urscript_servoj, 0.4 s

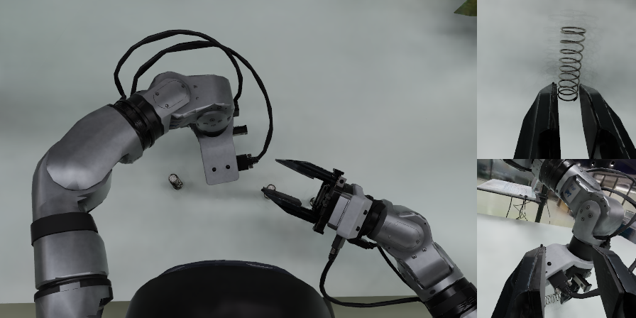R joints 0 -49 24 -21 29 -30 31, 207 -42 192, 37 92 12, 87 -39 31, 35. L joints -90 31 -94 32 10 -32 -64, 301 47 40, -2 1 -100, -19 98 1, 17. Camera 99 7 718, 24 0 -97, 0 -100 0
servoj([0.0051, -0.8551, 0.4108, -0.3596, 0.4980, -0.5246, 0.5352]) # right
rq_move(143) # right
servoj([-1.5704, 0.5363, -1.6459, 0.5610, 0.1733, -0.5642, -1.1209]) # left
rq_move(202) # left

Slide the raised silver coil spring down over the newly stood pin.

rq_move(140) # right
servoj([-1.6291, 0.6534, -1.5925, 0.3882, 0.0832, -0.4787, -1.1847]) # left
rq_move(255) # left
